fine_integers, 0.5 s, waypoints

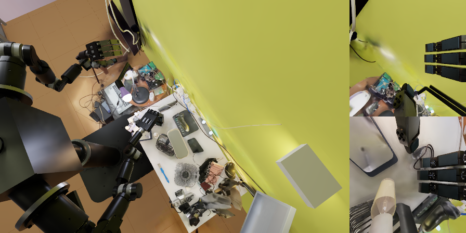R 391 3 9, 2 -33 -95, -99 14 -7, 27, tips -109 -69 128, -102 -103 127, -75 -117 127, -53 -137 120. L 417 444 295, 78 2 -63, 63 0 78, 65, tips -112 58 136, -123 130 137, -98 150 137, -75 170 130. Camera 393 -329 1278, 13 22 -97, 85 -52 0
39072,347,873,18928,-22147,3861,2700,-10909,-6870,12814,-10180,-10261,12707,-7494,-11740,12724,-5276,-13671,12040,41663,44407,29516,16936,17026,8261,6459,-11162,5804,13595,-12264,13042,13738,-9845,15033,13658,-7506,17039,12981

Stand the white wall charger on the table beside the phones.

39163,47,2279,18925,-22242,3790,3931,-11046,-6510,13085,-10748,-10978,12990,-8289,-12820,13138,-6056,-14819,12497,41659,44405,29512,16935,17030,8279,6369,-11149,5779,13612,-12320,13109,13742,-9900,15103,13656,-7531,17074,12983
